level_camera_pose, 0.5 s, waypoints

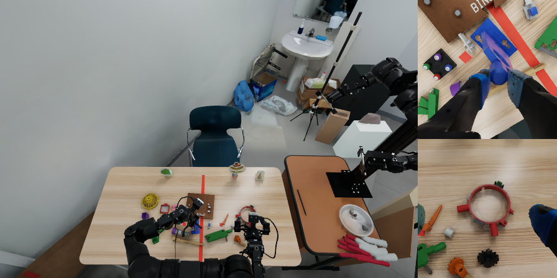R 202 1067 332, 8 57 82, 100 -4 -7, 92. L -94 1120 344, 15 97 18, 77 0 -64, 16. Camera 1273, -1 78 62, 100 1 0
R551767333508557582600496493092 L477780336515597518577500436016

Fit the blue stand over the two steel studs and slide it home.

L474770347519597518571499429000
